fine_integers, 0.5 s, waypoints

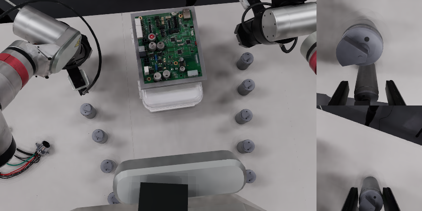R 475 -295 57, 31 11 -94, 34 -94 0, 34. L 457 193 54, 14 4 -99, -31 95 0, 54. Camera 134 -9 944, 18 -2 -98, -10 -99 0
47498,-29546,5702,-29993,-5241,-5084,3427,45717,19330,5419,-4671,29625,338,5382

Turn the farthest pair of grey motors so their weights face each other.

47499,-29560,5700,-29997,-5247,-5084,2412,45646,19186,5410,-4661,29642,306,2406
